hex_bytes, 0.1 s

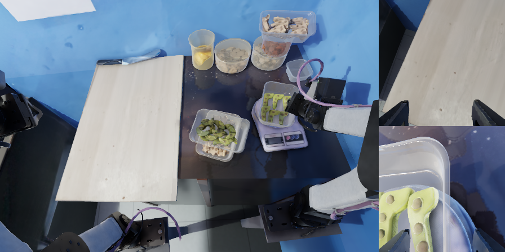R 314 647 394, 2 74 68, 91 27 -31, 44. L -405 345 216, -20 83 53, 94 1 34, 46. Camera 703, -10 89 45, 99 11 0

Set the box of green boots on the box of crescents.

8677FC7918008008008018008008008008008007FF
